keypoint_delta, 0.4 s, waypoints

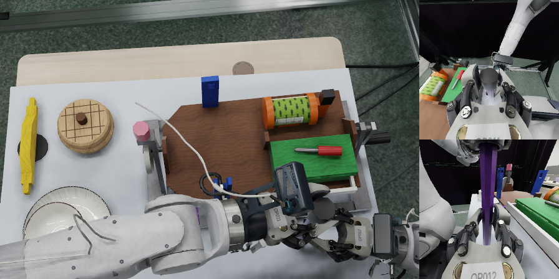R 175 869 177, -97 -20 12, 12 0 99, 24. L 183 738 182, 97 17 20, 20 -1 -98, 39. Camera 1014, 0 93 37, 100 0 0

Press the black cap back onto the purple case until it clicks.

R500500500504500523498501476 L500507500493499538508498461
